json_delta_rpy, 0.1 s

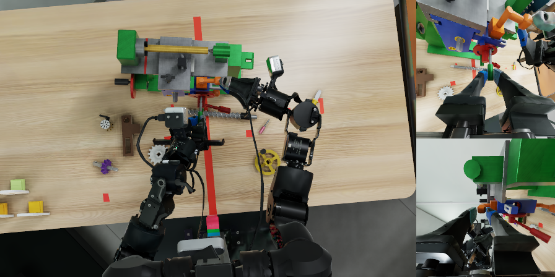R 398 -50 262, 47 88 0, 0 0 -100, 18. L 325 7 213, 66 -36 -66, -12 -92 38, 11. Camera 175 0 1470, 8 -1 -100, -9 -100 0

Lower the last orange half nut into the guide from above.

{"right": {"position": {"x": -0.1, "y": 0.1, "z": -1.5}, "rotation": {"roll": 0.0, "pitch": -0.1, "yaw": -0.1}, "grip": 0.00}, "left": {"grip": 0.00}}
